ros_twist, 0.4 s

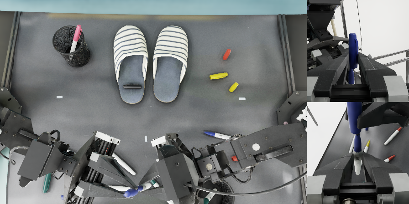R -169 -1 228, -28 78 -56, 94 34 0, 10. L -174 25 287, -36 -89 28, -93 35 -10, 11. Camera -159 -21 784, 28 1 -96, 2 -100 -1

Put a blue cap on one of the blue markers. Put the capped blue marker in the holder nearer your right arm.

right_twist: {linear: {x: -0.001, y: -0.001, z: 0.000}, angular: {x: 0.00, y: 0.00, z: 0.00}}
right_gripper: {position: 0.000}
left_twist: {linear: {x: 0.000, y: -0.001, z: -0.017}, angular: {x: 0.00, y: 0.00, z: 0.00}}
left_gripper: {position: 0.000}
